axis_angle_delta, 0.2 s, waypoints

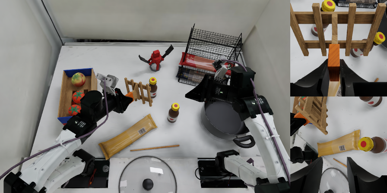R 234 -141 276, 52 73 -45, 31 -65 -69, 36. L 250 112 216, 73 -63 -27, -51 -76 40, 14. Camera -155 46 951, 49 -1 -87, 0 -100 1

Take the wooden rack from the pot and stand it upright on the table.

right position: 1.4 -2.8 1.2; rotation: -0.75 -0.56 -0.34 16.1; gripper: 3.6
left position: 0.9 1.0 -1.4; rotation: 0.14 0.79 0.59 15.0; gripper: 0.0
